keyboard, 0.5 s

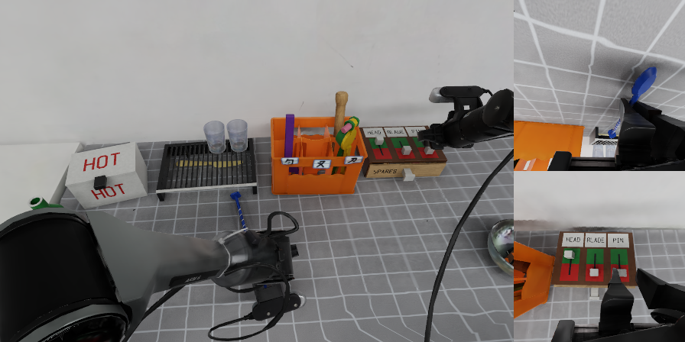R 390 489 513, -1 82 57, 100 1 0, 34. L -25 573 268, -15 90 41, -97 -4 -26, 6. Camera 589, -3 75 66, 100 3 0

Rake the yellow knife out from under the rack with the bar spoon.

L> a10 r1 w36 k2 q1 j5 x6
